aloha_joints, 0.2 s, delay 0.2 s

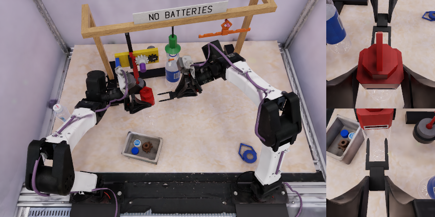R joints 23 109 94 -47 -63 -60, 338 -10 199, -17 90 -39, 98 18 -1, 21. L joints -8 79 46 7 65 23, 313 109 204, 24 -95 -18, -97 -24 0, 56. Camera -157 16 960, 49 4 -87, 1 -100 -4
[-0.148, 1.370, 0.810, 0.120, 1.138, 0.410, 0.64, 0.405, 1.902, 1.637, -0.820, -1.103, -1.044, 0.24]

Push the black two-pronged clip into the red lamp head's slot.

[-0.148, 1.370, 0.810, 0.120, 1.138, 0.410, 0.17, 0.406, 1.905, 1.627, -0.781, -1.159, -1.040, 0.00]
